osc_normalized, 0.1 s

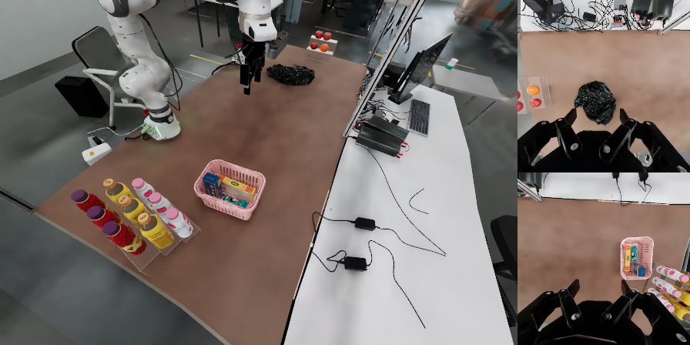R 561 -530 483, 0 0 -100, 6 -100 0, 90. L 585 508 499, -1 -2 -100, -2 -100 2, 91. Camera 858 -1138 879, -22 56 -80, 90 44 6

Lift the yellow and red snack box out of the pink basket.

[0.021, -0.068, -0.073, 0.028, -0.002, 0.000, -0.98, 0.000, 0.000, 0.000, 0.000, 0.000, 0.000, -1.00]
